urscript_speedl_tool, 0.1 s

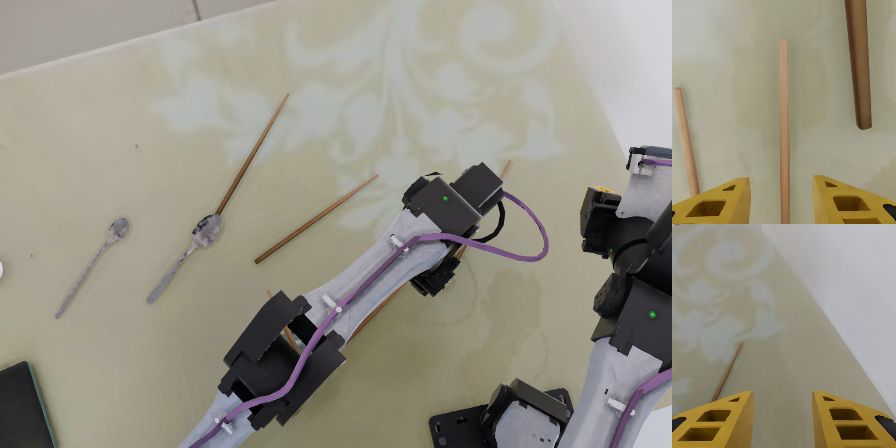R 332 825 259, 13 67 73, 99 -1 -16, 27. L 109 1021 213, -4 100 -5, 72 -1 -69, 27. Camera 1060, 0 96 26, 100 0 0

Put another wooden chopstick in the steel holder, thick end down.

speedl(in_tool([0.000, 0.000, 0.000, 0.00, 0.00, 0.00]), a=5) # right
rq_move(178) # right
speedl(in_tool([0.000, 0.000, -0.005, 0.00, 0.00, 0.00]), a=5) # left
rq_move(185) # left
